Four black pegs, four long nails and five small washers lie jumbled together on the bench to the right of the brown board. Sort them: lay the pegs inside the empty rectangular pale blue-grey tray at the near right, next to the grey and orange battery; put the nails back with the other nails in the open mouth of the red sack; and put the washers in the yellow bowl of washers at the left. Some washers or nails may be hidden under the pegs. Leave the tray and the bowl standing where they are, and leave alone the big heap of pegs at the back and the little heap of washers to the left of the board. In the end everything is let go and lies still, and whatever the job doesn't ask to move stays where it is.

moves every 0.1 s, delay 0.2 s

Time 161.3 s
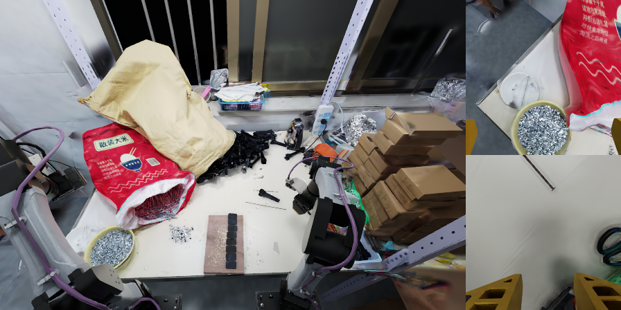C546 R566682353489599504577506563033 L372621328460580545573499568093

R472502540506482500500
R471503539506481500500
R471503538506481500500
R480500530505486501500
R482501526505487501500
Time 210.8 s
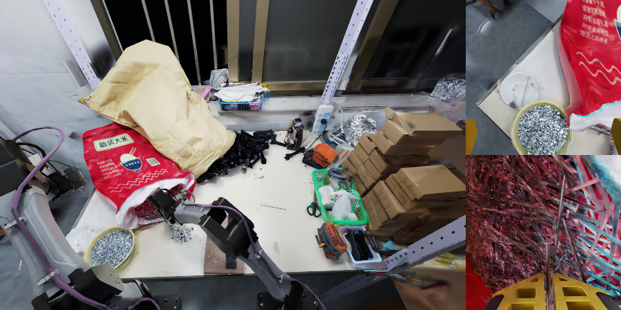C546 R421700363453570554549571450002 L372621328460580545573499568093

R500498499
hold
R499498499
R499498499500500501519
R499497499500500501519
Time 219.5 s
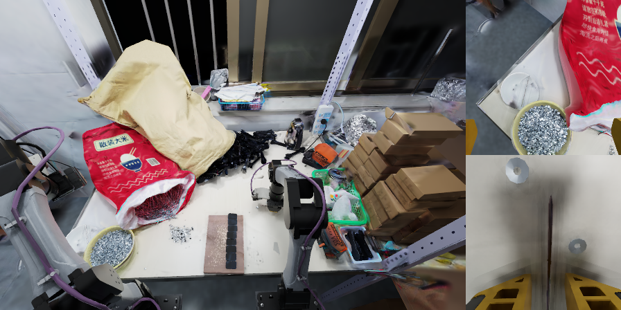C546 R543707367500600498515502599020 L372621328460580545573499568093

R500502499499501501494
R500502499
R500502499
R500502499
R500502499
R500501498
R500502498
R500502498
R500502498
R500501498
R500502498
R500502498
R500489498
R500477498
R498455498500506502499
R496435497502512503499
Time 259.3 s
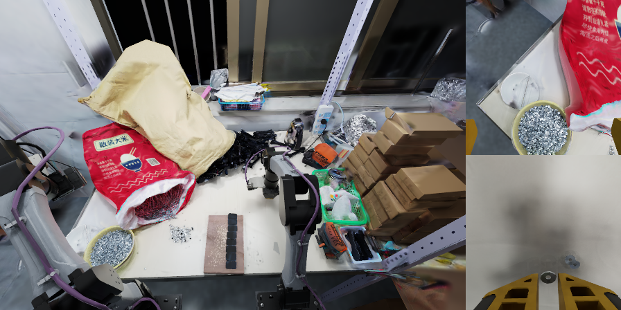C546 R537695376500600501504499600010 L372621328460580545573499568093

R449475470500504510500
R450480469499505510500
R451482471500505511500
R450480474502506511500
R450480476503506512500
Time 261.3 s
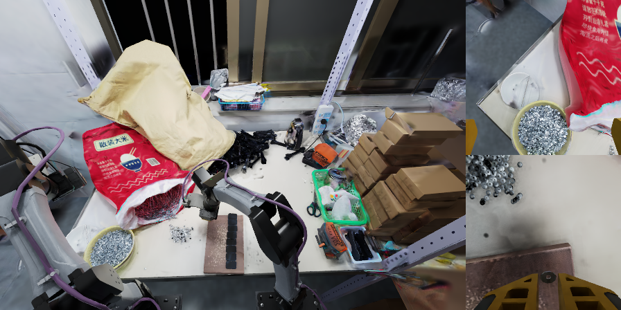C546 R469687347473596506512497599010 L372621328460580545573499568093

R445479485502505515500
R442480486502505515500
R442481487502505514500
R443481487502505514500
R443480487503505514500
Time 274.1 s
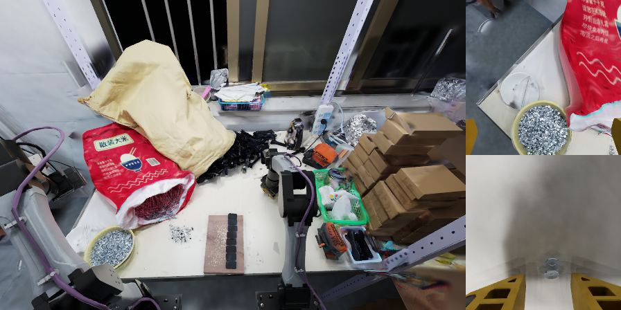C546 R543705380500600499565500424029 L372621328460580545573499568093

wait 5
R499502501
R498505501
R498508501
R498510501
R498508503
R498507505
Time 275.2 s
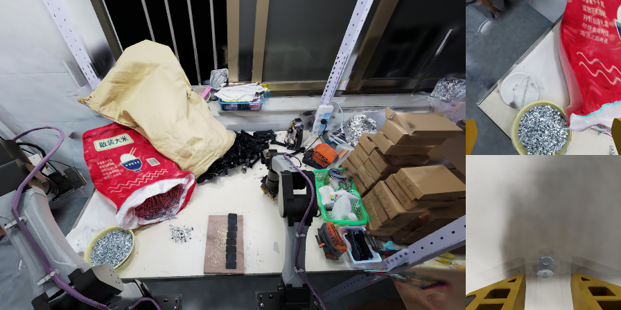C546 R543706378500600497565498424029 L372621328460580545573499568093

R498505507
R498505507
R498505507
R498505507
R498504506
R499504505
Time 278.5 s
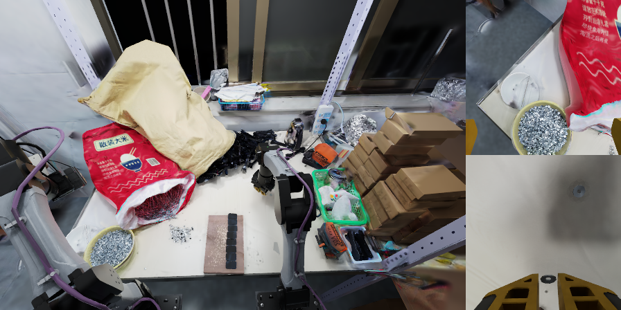C546 R531693374496600498582502443009 L372621328460580545573499568093

R454470482508481512500
R452469484510480513500
R451470484510480513500
R453470485510481513500
R452470485511480513500
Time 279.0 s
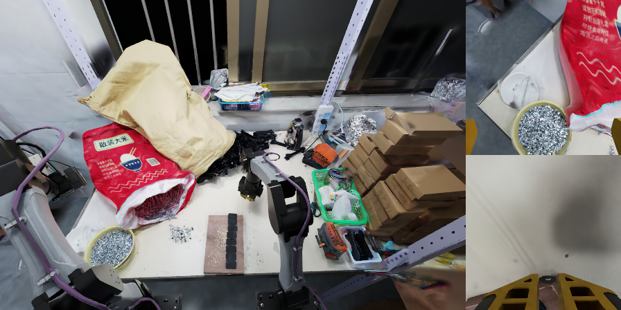C546 R515692367491600498593508463009 L372621328460580545573499568093

R451470485511480514500
R453470485510481514500
R451469485511480514500
R451469484511480514500
R452469483511481513500
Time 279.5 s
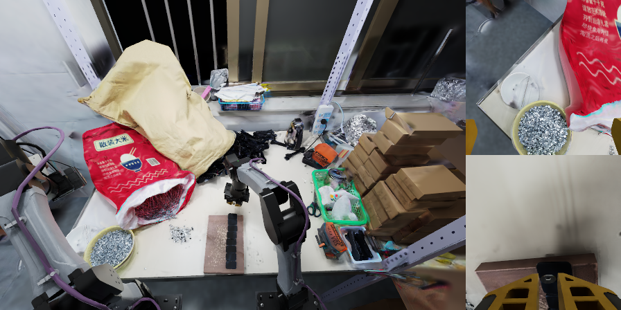C546 R501691361485599500597514483009 L372621328460580545573499568093

R451469483511480514500
R451469483511480514500
R453469484511481514500
R451468484511480514500
R450467483511480515500
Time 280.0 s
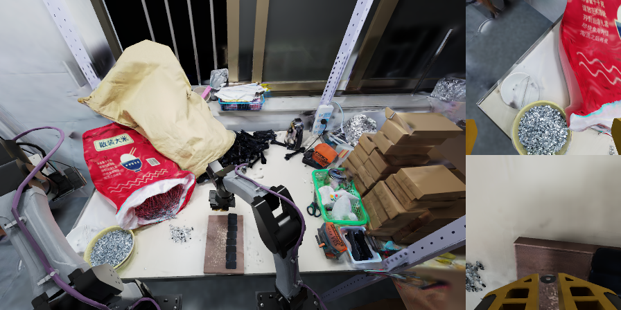C546 R483691354479598503597521508009 L372621328460580545573499568093

R452466484511481514500
R450467483511480514500
R449467483512480514500
R450467485512481514500
R449468486512480514500
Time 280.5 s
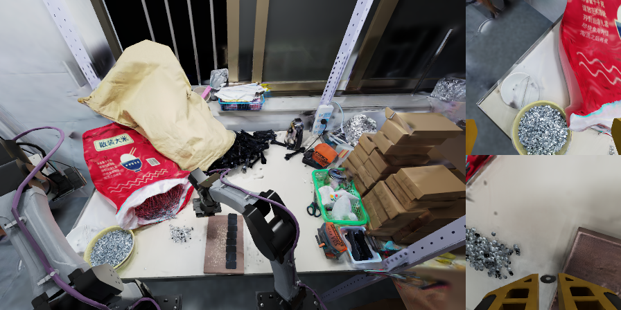C546 R467690347473596506592524530009 L372621328460580545573499568093

R448468488513480514500
R448469490513481514500
R445471490513481513500
R445473489513481513500
R447473490513482512500
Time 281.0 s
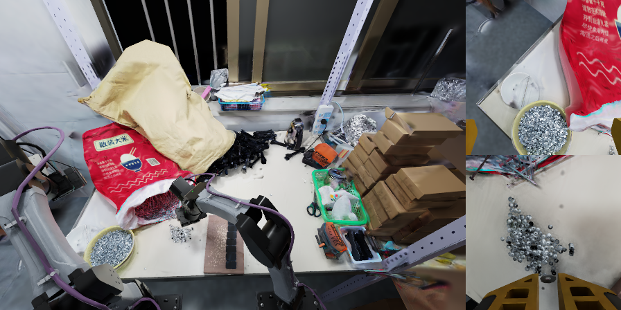C546 R451688340464593508581527552009 L372621328460580545573499568093

R447472490514482512500
R446470490515482512500
R447470491515482512500
R447470490516482512500
R446470489516482512500
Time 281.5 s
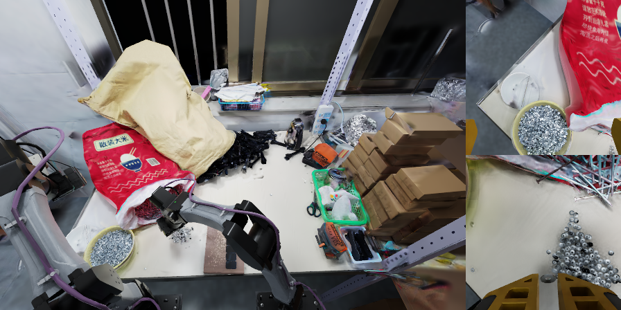C546 R436688334458590509569525568009 L372621328460580545573499568093

R448470490516483512500
R446469489516482512500
R446468488516482512500
R447468489516483512500
R447470487516483512500
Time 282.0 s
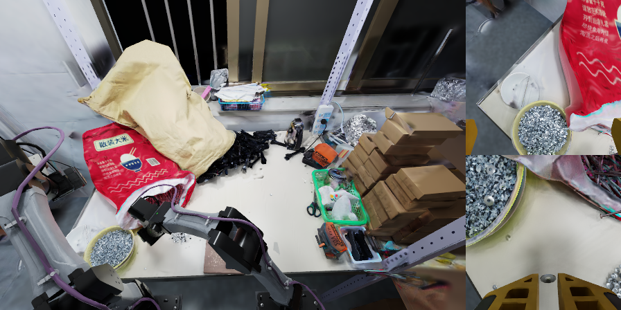C546 R418688327451587512551517585009 L372621328460580545573499568093

R447472486517483512500
R449473487516483512500
R452479488514486511500
R457482490512488510500
R463483493510491510500
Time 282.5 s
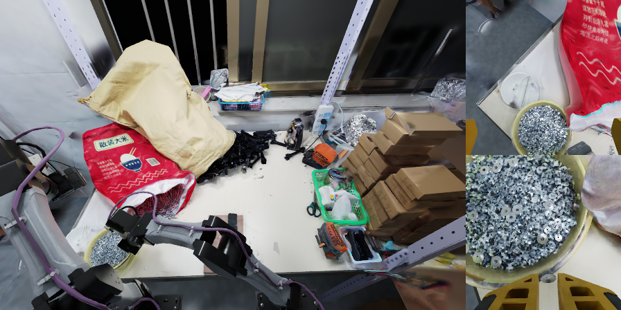C546 R402688321445583514533506594009 L372621328460580545573499568093

R469484495508494510500
R473482497506496510500
R474480498505496510500
R476479499504497510500
R479479499503497509500
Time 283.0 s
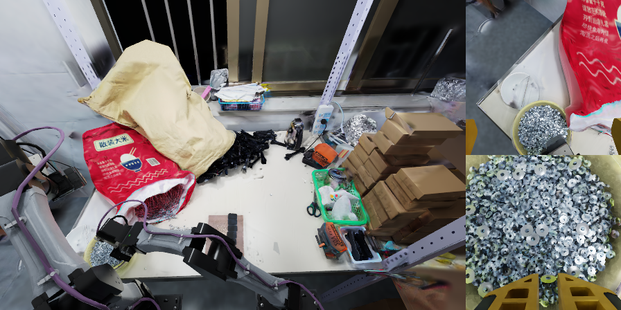C546 R395694318444581516526500596009 L372621328460580545573499568093

R481480498503497508500
R482482498503497508500
R483484497503497508500
R484484498502497507500
R485484498502497507500
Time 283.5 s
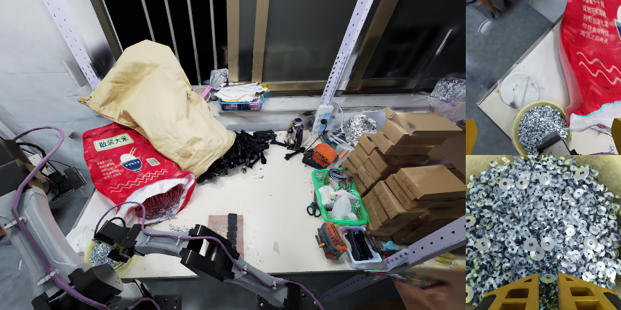C546 R391696318442580517526499597009 L372621328460580545573499568093

R486485498502497506500
R487485498502497506500
R487485497502497506500
R488485497502497506500
R488485497502497505500
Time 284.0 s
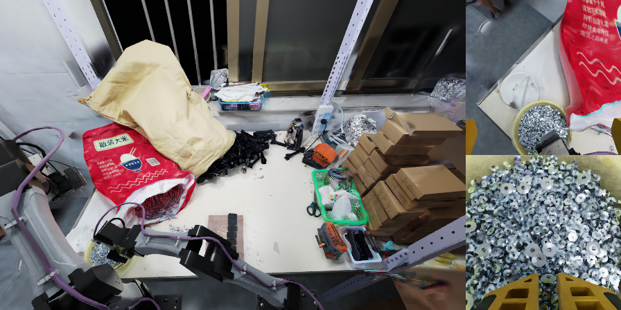C546 R390696318441579517526499597009 L372621328460580545573499568093

R489485497501497505500
R489485497501497505500
R490485497501497505500
R491485498501498505500
R493486499501498504500
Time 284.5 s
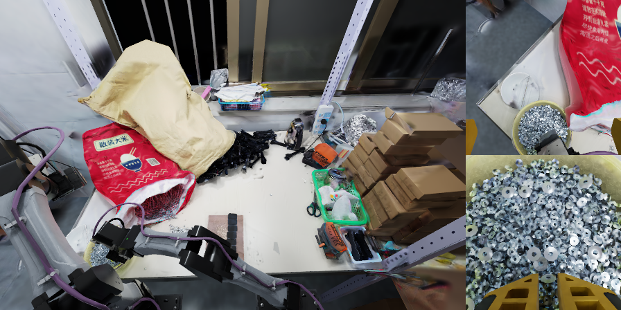C546 R389696318440578517525498597009 L372621328460580545573499568093

R494488500500499504500
R496491500
R498494500
R500496500
R500496500
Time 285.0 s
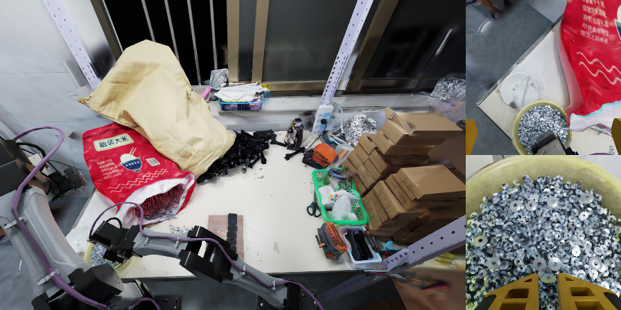C546 R387693318438576518524497597009 L372621328460580545573499568093

R500496500
R501497500
R501497500
R501497499
R501497499
R501497499
R501498500
R501498500
R501498500
R501498500
R501498500
R501498500500500500521
R501498499500500500521
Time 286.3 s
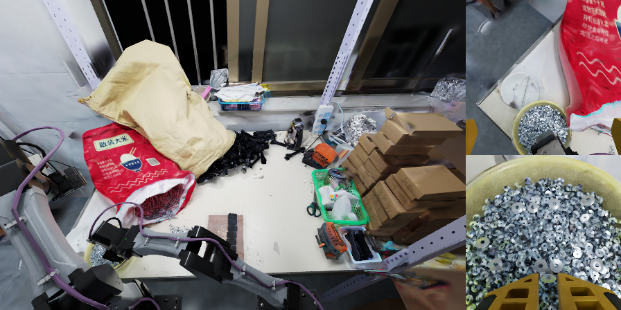C546 R387693318437576517524498597009 L372621328460580545573499568093

R501498500500500500513
R500498500
R500497500
R500496500
R505486503
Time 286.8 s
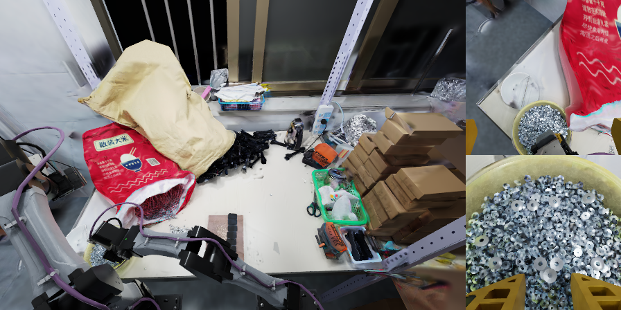C546 R387694318438576517524498597029 L372621328460580545573499568093

R511476506
R527466512500500499500
R542463518500499497500
R551477525500499493500
R551492528500499491500
R548509524499498489500
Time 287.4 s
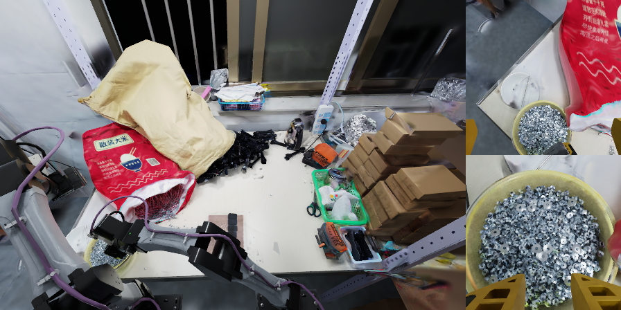C546 R394681319436575517524499597029 L372621328460580545573499568093

R548521517498497487500
R549522514498496487500
R548516515498497488500
R548510517499497489500
R547508518499497490500
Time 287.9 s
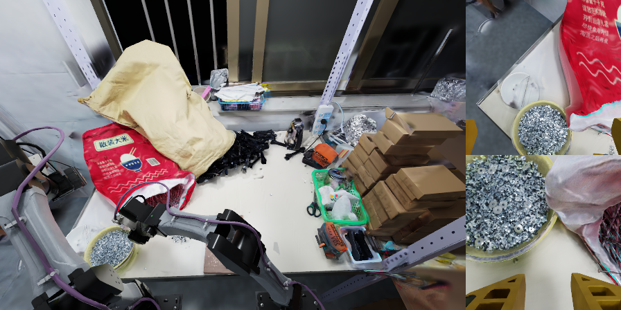C546 R410680328441579517524498597029 L372621328460580545573499568093

R548510517498496490500
R549513515497496489500
R549514515497496488500
R550514513497496488500
R550514513497496488500
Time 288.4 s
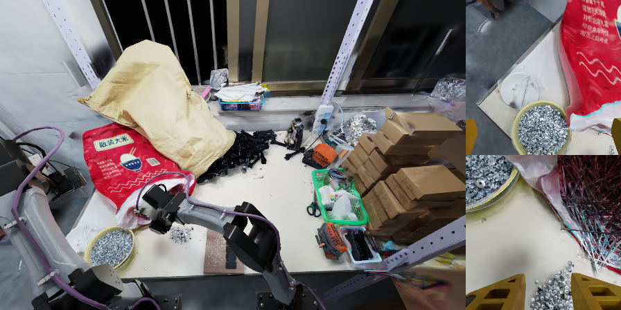C546 R428680337447583516524496597029 L372621328460580545573499568093

R551514512496496488500
R550513512496495488500
R551514511495495488500
R552514510495495488500
R552514509495495488500
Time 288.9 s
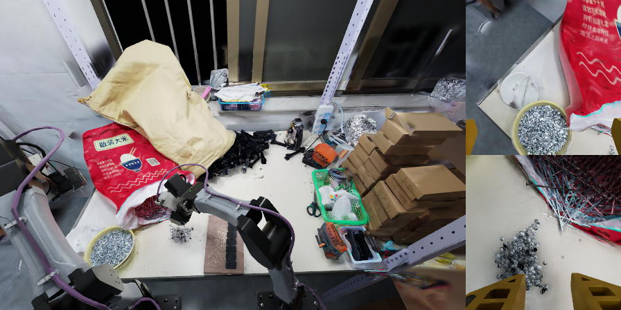C546 R445681345454588516523494597029 L372621328460580545573499568093

R552514508494495488500
R551514507494495488500
R551514506494495488500
R552514506493495488500
R551513505493495488500
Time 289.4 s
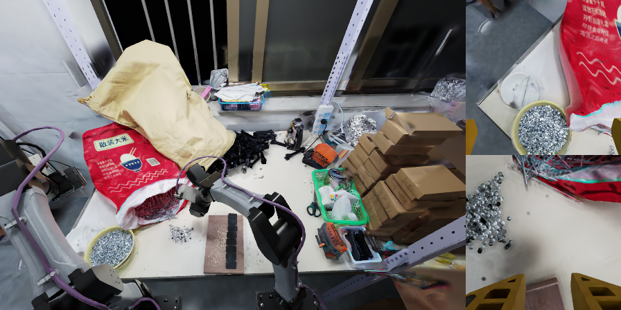C546 R462682354462591515521493598029 L372621328460580545573499568093

R551513505492495489500
R551512504492495489500
R551511505492495489500
R550511505492495489500
R549510505492495489500
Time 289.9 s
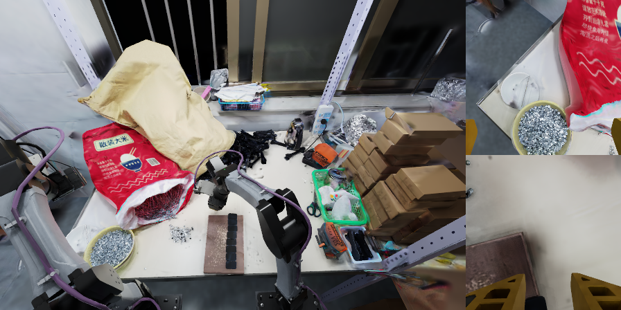C546 R480684361470594513520493598029 L372621328460580545573499568093

R548510507492495489500
R547510509493495489500
R548512510492495488500
R550517509491495487500
R551520508489495486500
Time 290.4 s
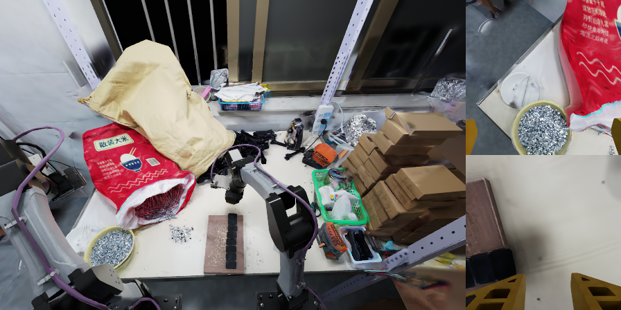C546 R496683368475596513518492598029 L372621328460580545573499568093

R552522507489496486500
R552521507488496486500
R552520506488496487500
R552520506488495487500
R552522504487495487500
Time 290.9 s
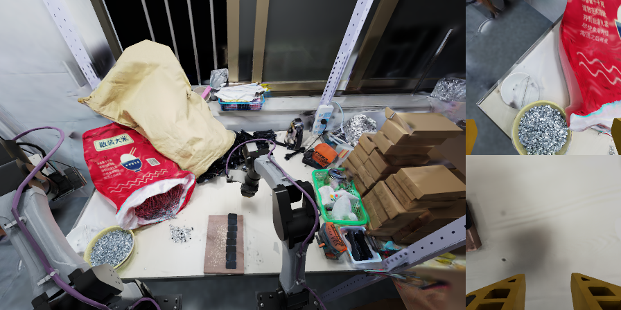C546 R513684376483598512516490598029 L372621328460580545573499568093

R551522503487495487500
R549527502486496487500
R547531500486496488500
R544534499486496489500
R534531494486496490500
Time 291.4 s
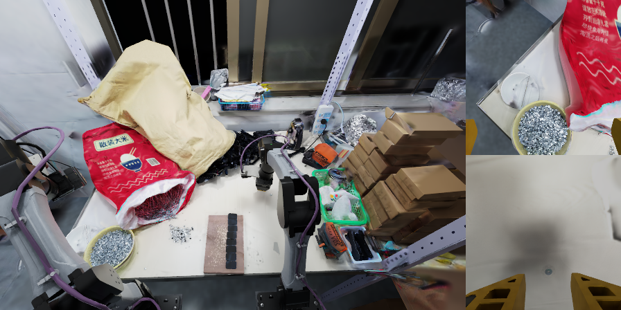C546 R530686384491599511514490599029 L372621328460580545573499568093

R526532491487497492500
R519533489488497494500
R516534489488498495500
R515536490489499496500
R513537489489499496500
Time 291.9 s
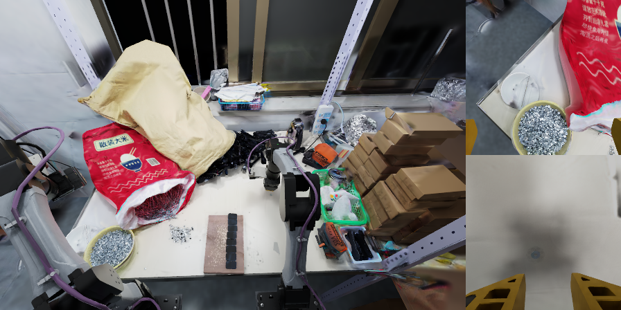C546 R539691387497600509511492599029 L372621328460580545573499568093

R511536487489499496500
R510536486488499496500
R510535485488499496500
R509535485488499496500
R509535484488499496500
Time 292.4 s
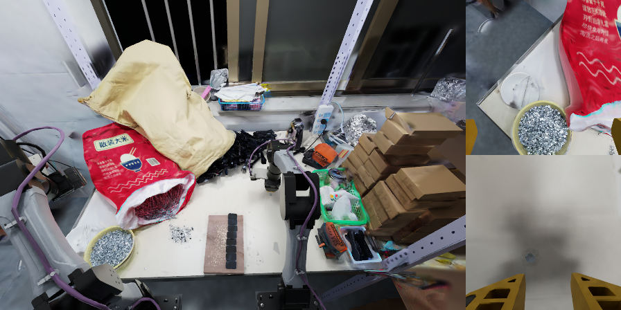C546 R540695388497600509511491599029 L372621328460580545573499568093

R510533484489500496500
R510532484488500496500
R509530484488500496500
R510527485489500496500
R510526485489500496500
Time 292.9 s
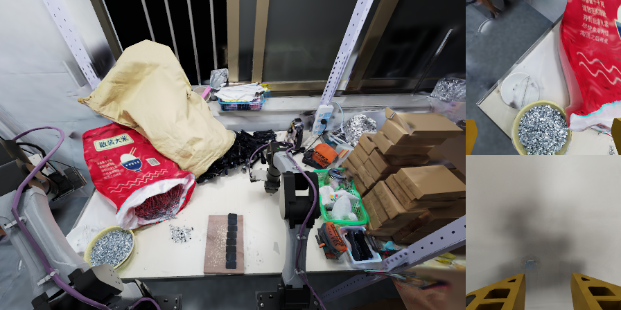C546 R540698388497600509510492599029 L372621328460580545573499568093

R509526484489500496500
R509526483488500496500
R508524484489500497500
R506517486491499498500
R504507488494499499500
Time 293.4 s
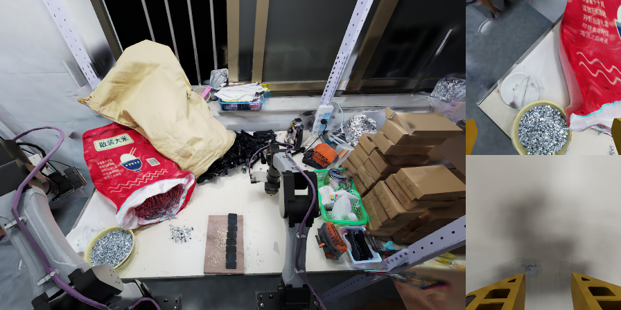C546 R541702387498600506511494599029 L372621328460580545573499568093

R501500492496499499500
R499499495
R499499497
R499498500
R498499501
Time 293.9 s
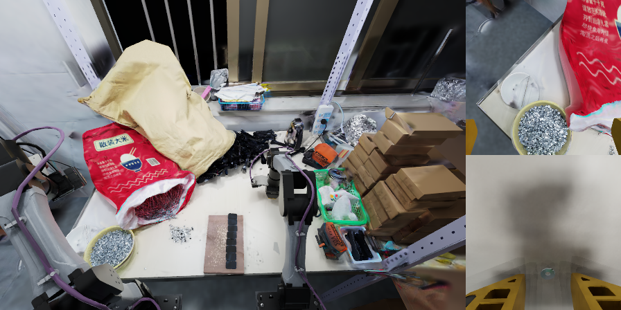C546 R543705384500600499510501599029 L372621328460580545573499568093

R498498502
R498499503
R498498503
R499499503
R499499503
R500498503
R499498503
R500499502
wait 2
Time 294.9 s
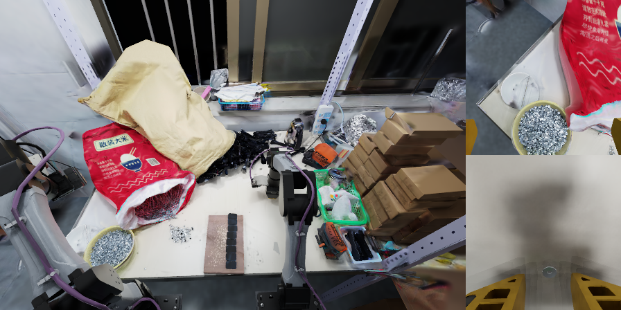C546 R543705384500600499510501599029 L372621328460580545573499568093

hold
R500503501
R501506502
R502508503
R503509504
R502507505
R502504506
R502504506
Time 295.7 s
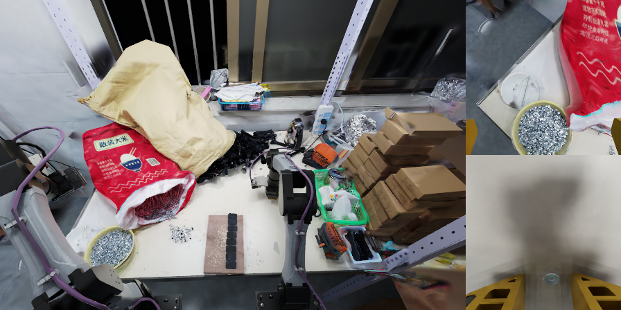C546 R543707383500600497510503599029 L372621328460580545573499568093

R502504506
R502504506
R502504506
R502504505
R502504505
R502504505
R502504503
R502504503501501500478
R502504503501501500478
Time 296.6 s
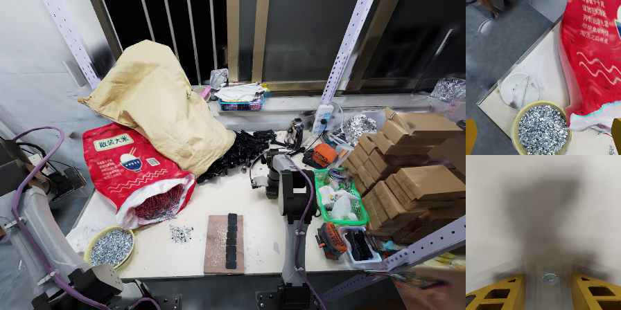C546 R543707383500600497509503600029 L372621328460580545573499568093

R501504500500501500489
R500503496
R500503496
R500503496
R500503496
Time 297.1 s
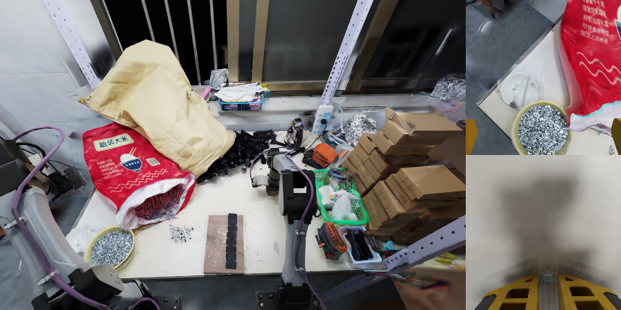C546 R543707385500600500509500600009 L372621328460580545573499568093

R500503496
R500503496
R500503496
R500503496
R500503496
R500503496
R501503496
R500489496
R500474496
R497453494499501502500
R493434491499501504500
R480438481498501505500
R468445471498501507500
R458453466499502508500
R450460464500502510500
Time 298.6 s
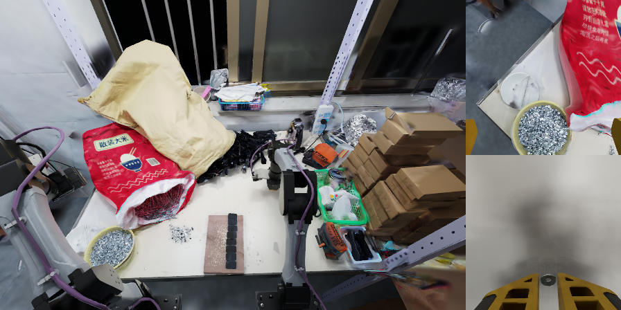C546 R544698388500600502510498600009 L372621328460580545573499568093

R446468463499502510500
R448474464499503510500
R449476468501504510500
R449476471502505511500
R448474475504505511500
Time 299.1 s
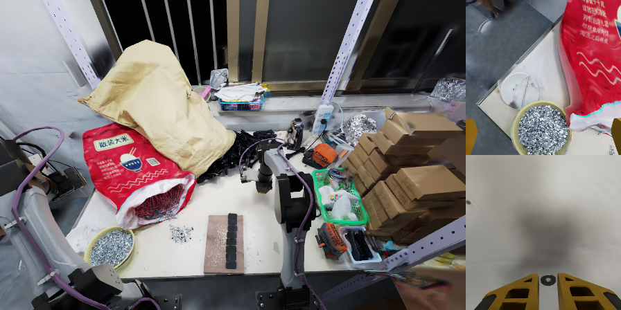C546 R529691380495600500509501600009 L372621328460580545573499568093

R448473477505505512500
R448474476505504512500
R449474475505504512500
R449474475505505512500
R449475475505505512500
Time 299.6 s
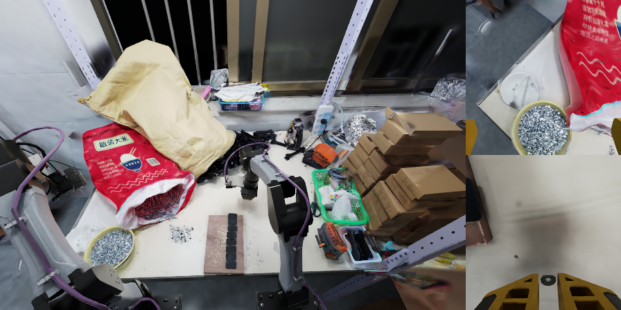C546 R510690370488599500511501599009 L372621328460580545573499568093

R449475476504505513500
R450475476504505513500
R450475476504505513500
R450474475504504513500
R449473475504504513500
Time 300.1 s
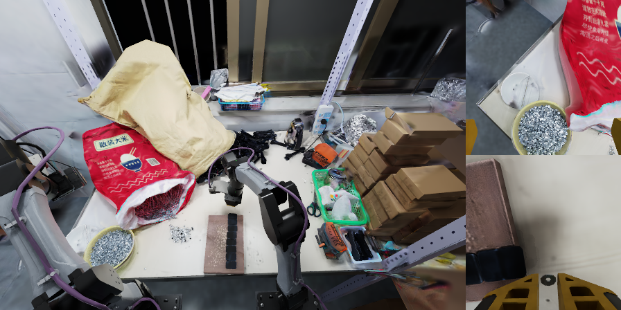C546 R493690363481598502513500599009 L372621328460580545573499568093

R450473475503504514500
R451474475503504514500
R452474475503504514500
R451473475503504514500
R451472475503504514500
